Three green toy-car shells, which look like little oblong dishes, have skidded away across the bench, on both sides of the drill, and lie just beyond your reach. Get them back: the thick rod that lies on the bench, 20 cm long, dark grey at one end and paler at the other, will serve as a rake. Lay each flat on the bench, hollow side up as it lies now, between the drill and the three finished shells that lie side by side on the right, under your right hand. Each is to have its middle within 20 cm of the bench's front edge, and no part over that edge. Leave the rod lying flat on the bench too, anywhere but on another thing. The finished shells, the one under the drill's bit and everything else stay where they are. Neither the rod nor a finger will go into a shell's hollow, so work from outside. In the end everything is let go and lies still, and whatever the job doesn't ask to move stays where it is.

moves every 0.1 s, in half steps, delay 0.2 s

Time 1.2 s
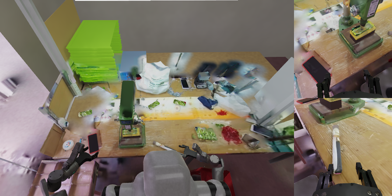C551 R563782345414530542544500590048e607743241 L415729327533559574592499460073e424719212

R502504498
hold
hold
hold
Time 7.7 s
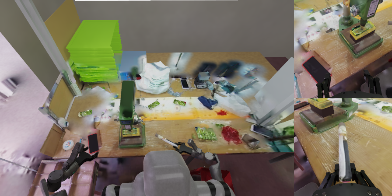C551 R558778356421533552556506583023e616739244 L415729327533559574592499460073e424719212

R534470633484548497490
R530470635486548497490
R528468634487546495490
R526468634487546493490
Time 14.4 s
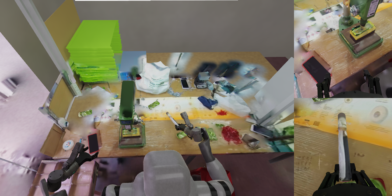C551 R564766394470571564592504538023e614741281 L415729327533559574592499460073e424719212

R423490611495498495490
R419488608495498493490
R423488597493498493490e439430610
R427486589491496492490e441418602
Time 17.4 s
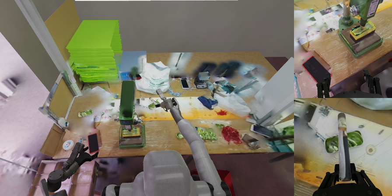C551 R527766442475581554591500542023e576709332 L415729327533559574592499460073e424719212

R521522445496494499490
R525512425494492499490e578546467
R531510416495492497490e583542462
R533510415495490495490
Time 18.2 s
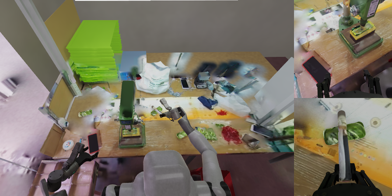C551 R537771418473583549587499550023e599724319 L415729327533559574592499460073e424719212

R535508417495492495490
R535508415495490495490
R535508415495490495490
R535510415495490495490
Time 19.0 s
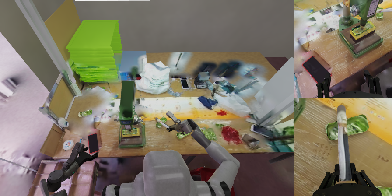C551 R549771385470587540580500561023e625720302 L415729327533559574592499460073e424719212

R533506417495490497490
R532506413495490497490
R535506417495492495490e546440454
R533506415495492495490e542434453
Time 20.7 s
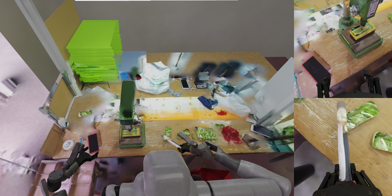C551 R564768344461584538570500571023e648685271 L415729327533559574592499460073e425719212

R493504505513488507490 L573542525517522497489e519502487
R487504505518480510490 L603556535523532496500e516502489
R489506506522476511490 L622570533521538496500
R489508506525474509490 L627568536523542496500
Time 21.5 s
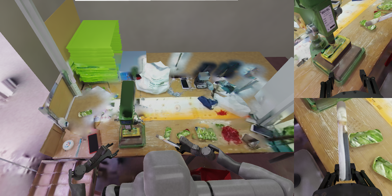C551 R558768348440567544547485587023e649683269 L450748339564539567567515427057e424725216

R482514511525470507490 L635548527523554507500
R484516511525468505490 L633546527523554509500
R483516513525468505490 L630540524522552511500
R483516515525470505490 L626532521522550513500
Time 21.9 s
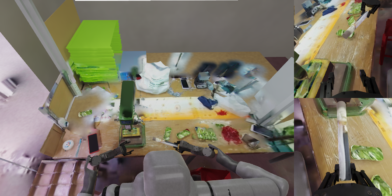C551 R554770349427555540526468591023e648690272 L477759344583534544534531411057e415730234

R482514517525472505490 L595518517518538510500
R483512515524474505490 L567506513513524505500
R487508512518482504490 L531504506506512501500
R492506511510488502490 L512500502
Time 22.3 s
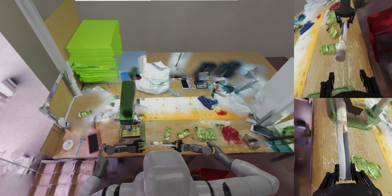C551 R551772351417546531506452587023e646698276 L499765348591536522504545411057e415737255

R495502507504494501490 Le491492506
R497500505 Le491492504
R497498504
hold
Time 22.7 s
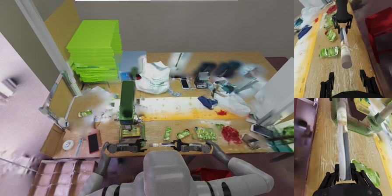C551 R549774352414544527500446584023e645702278 L502766348591536520501546411057e415738258

hold
hold
hold
hold
hold
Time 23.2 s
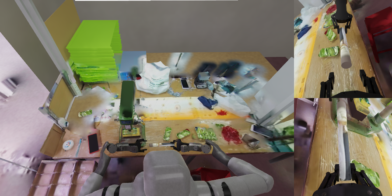C551 R549774352414543527500446584023e645702278 L501766348591536519501546411057e415738258

hold
L506500501
L514502501
L528504502
L540504502
L547502501
L547502501
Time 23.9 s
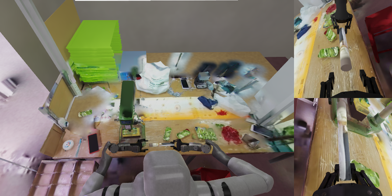C551 R549773352414543528500446584023e645702279 L505767349591536520501546411057e416739259

L540502502
L534500503
L520500502500498500460
L510500500500498500460
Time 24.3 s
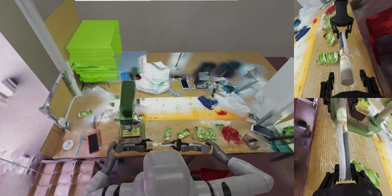C551 R549773352414543528500446584023e645702279 L513768349591536519501546411057e420742261

L507498497500500498460
L504500499500500498475
L504500499500500500477
L505498497500500500477
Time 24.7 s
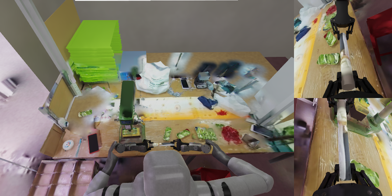C551 R549773353414543528500446584023e645702279 L514768350591536520501547412025e421743262

L503498496500500500477
hold
hold
hold
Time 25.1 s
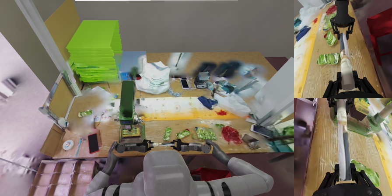C551 R549774353414543528500446584023e645702279 L515768349591536521501547412025e421743262

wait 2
R500500498502500500529
R500500498502500500529
R500502498500500500525
R502504498498500500507 L497500504
R502504498 L497500504
hold
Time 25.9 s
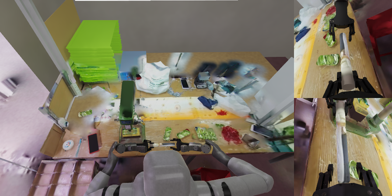C551 R549773352414542528500446584050e645702278 L515768349591536520501547412025e421743261

hold
R502502500
hold
R512502500
R524504501
R546502503496502497500 L493500496498498500490
R560500504495506497500 L485498493498496500490
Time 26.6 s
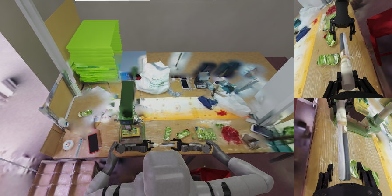C551 R550773353414542528500446584051e645702278 L515768349591536520501547412025e421743261

R568486506484512497500 L453494478494486501490
R571474502474516497500 L427488465492478500490
R573462502473520494500 L407490453489472502490
R571458502471522494500 L400490447487470502490
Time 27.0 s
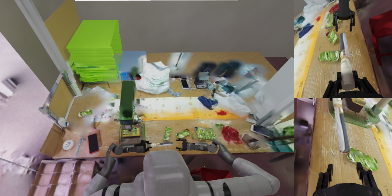C551 R562772353416546528505454589051e647696275 L509766347590536526508545411025e418739255

R567456501471522494500 L400492447487472504490
R563458500471520494500 L406494451489472504490
R547468501480514496500 L402492452487470502490e527444387
R530478502488508498500 L398490451486468499490e547450387
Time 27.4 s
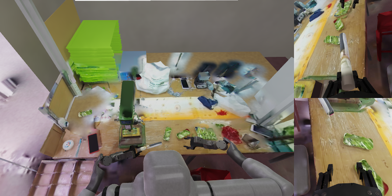C551 R576765353422555530519476595051e649684270 L489763339582538542527538412025e412726234

R513488498494504499500 L383488452488462498490
R505494503 L373488450488458498490
L367492453486456499490
L365492459484456499490
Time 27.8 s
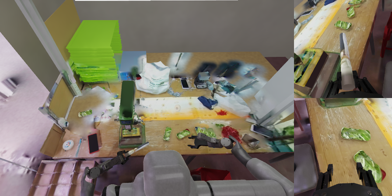C551 R582761353425559529524483596051e649680268 L467759330571541558549531418025e421715213

L362496468484452497490
L358500476486450497490
L358504494487450495490e537516489
L359506511485448495490e517532505
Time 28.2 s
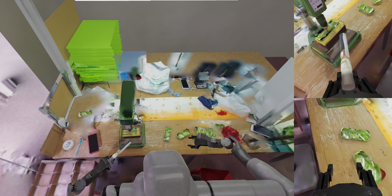C551 R582761353425559529524483596051e649680268 L439757323550545574574521436025e432708201

L366504538489448496490
L373506554489450496490
L389506576489456496490
L398506592489460496490
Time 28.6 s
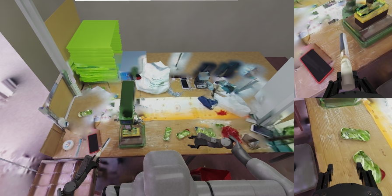C551 R582761353425559529524483596051e649680268 L410759327522552582594513467025e434713203

L412506605491464494490
L418504612493468495490
L427502618493472495490
L431500621493474496490
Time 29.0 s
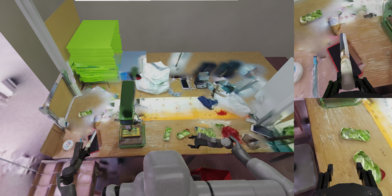C551 R582761353425559529524483596051e649680268 L389761345499559581600507496025e421722219

L438496618495476497490
L442496615495478497490
L448496608495482497490
L451492600496484497490
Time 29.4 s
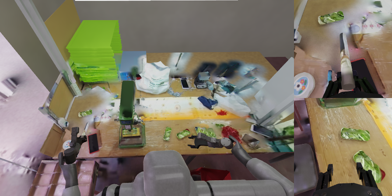C551 R582761353425559529524483596051e649680268 L374763368485564575599504516025e410728243

L455492593496484497490
L458494587496486497490
L461490584496488497490
L459492582496488497490
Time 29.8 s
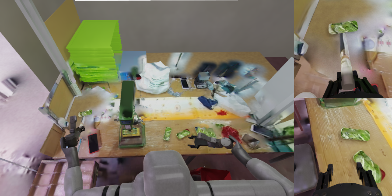C551 R582761353425559529524483596051e649680268 L365763387478567571596502528025e406727267

L464492578496488497490
L470494578499488496490
L471492574499490496490
L472492570498490498490e524436596
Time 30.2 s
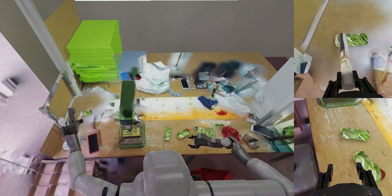C551 R582761353425559529524483596051e649680268 L356762403473570567593501536025e408722288

L480492551498492498490
L487492532
L493496515
L499498504
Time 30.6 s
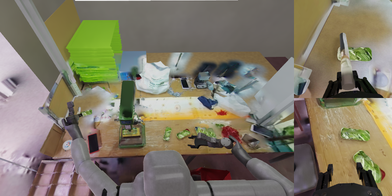C551 R582761353425559529524483596051e649680267 L352762415471571564591500542025e412712304

hold
hold
hold
hold
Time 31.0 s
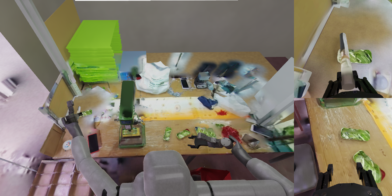C551 R582761353425559529524483596051e649680267 L351761416471571564591499542025e413710307

L498510502
L497518504502500502490
L502532502
L504542501502498500490
L518540483500494500490
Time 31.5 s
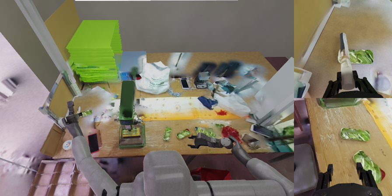C551 R582761353425559529524483596051e649680267 L351763416470570565591500542025e413711307

L531530469500490500490
L544518452500484500490
L551512437500480500490
L564514435500480498490
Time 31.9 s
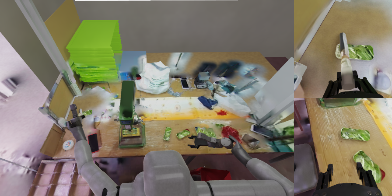C551 R582761353425559529524483596051e649680267 L355769413465569563588500548025e415720301

L564514435501478496490
L564512437505474493490
L564510437508472491490
L566510436510470490490
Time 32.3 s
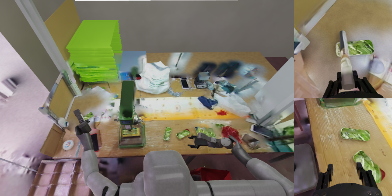C551 R582761353425559529524483596051e649680267 L366770400456569557578498563025e423737290

L564510437511468488490
L564510437515466485490
L563508439520464482490e593538466
L559506438521464486490e587530460
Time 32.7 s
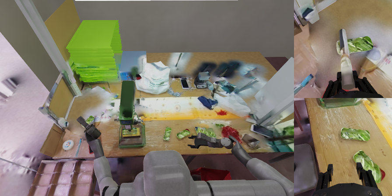C551 R582761353425559529524483596051e649680267 L378771387448569551561488578024e440749284

L555504442520466490490
L544494454516474499490
L529484465514482511490
L518484481510492512490
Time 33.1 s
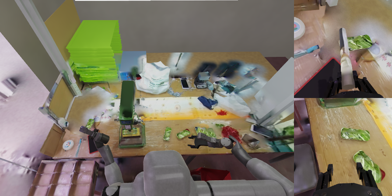C551 R582761353425559529524483596051e649680267 L389771375441566547538471588024e457755277

L515490489504498509490e490504467
L507494495e485502481
L502496500
hold
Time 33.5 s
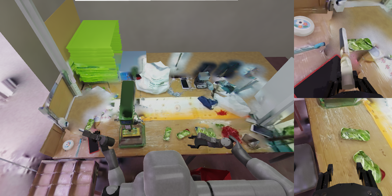C551 R582761353425559529524483596051e649680267 L392769371434559546533468589024e461757271

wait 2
L508500500499508504490
L516502499496516507490
L536506493493532513490
L551508492491546516490
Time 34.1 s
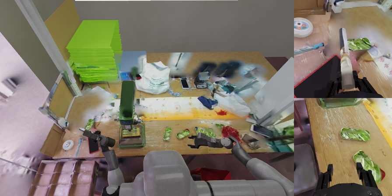C551 R582761353425559529524483596051e649680267 L393769371434558548537469588024e459757267

L558514487488552518490e438486402
L558514485488552520490e429476404
L560512484487554522490
L562514484487554522490
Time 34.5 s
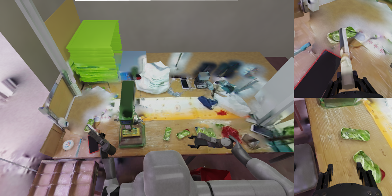C551 R582761353425559529524483596051e649680267 L403770370446554565566480572024e450755252

L553520488490550520490
L546526493493546517490
L525542505496532511490
L507558516498520508490
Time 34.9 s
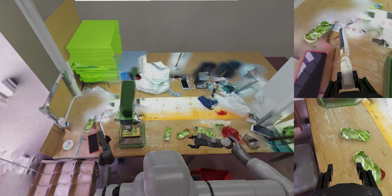C551 R582761353425559529524483596051e649680267 L415773369466552578590495543024e436748239

L497564516501512504490
L495558513502506502490
L496544507e509508508
L498536502
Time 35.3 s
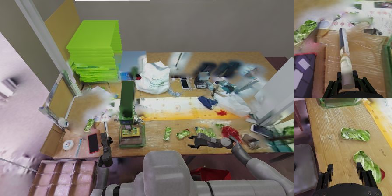C551 R582761353425559529524483596051e649680267 L418783372475550583596500529024e429743237

L500526498
L500516498
L500508500
L500508498
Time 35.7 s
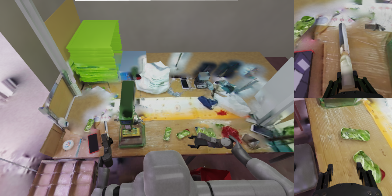C551 R582761353425559529524483596051e649680267 L417788372475550583596500529024e430744238

L500506498
L500504498
L500504498
L500506498
L500504498
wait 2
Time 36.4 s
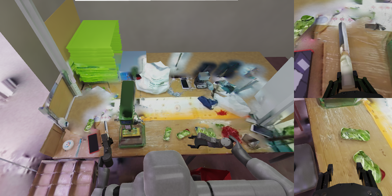C551 R582761353425559529524483596051e649680267 L417789372475550583596500529024e430744238

hold
L500502500500500500523
L500502500500500500523
L500500500500500500520
L502500500500500500505
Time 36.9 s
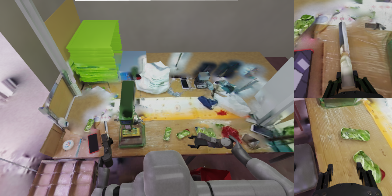C551 R582761353425559529524483596051e649680267 L417789372475550583596500529034e430744238

hold
hold
hold
hold
